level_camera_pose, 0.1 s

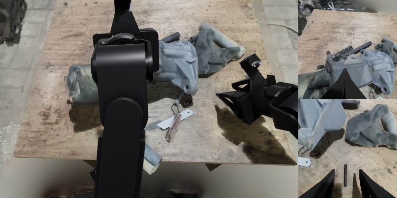R 183 501 261, -46 67 58, 79 0 62, 42. L -47 355 295, -5 64 77, 100 1 5, 0. Camera 548, -2 90 44, 100 3 0
R546625315454567558579500562042 L488589324495564577600501505000

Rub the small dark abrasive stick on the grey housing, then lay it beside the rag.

R546627315455567559579500561030
